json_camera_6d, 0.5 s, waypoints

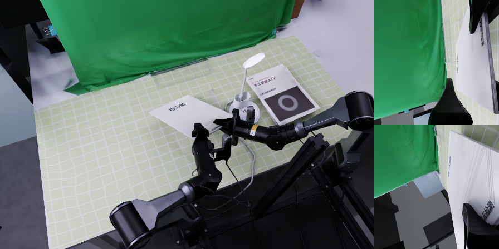R 112 -5 1038, -85 -23 47, 6 85 53, 5. L 39 26 959, -11 -61 78, 4 79 62, 48. Camera 1040, 0 -51 -86
{"right": {"position": [0.112, -0.005, 1.038], "rotation": [0.520, -0.481, 0.706, 0.062, 0.846, 0.530], "gripper": 0.005}, "left": {"position": [0.039, 0.026, 0.959], "rotation": [0.993, -0.100, 0.065, 0.038, 0.787, 0.616], "gripper": 0.048}}

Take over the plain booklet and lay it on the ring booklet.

{"right": {"position": [0.142, -0.040, 1.034], "rotation": [0.529, -0.512, 0.677, 0.034, 0.809, 0.586], "gripper": 0.000}, "left": {"position": [0.011, 0.049, 0.947], "rotation": [0.993, -0.098, 0.061, 0.048, 0.835, 0.547], "gripper": 0.053}}
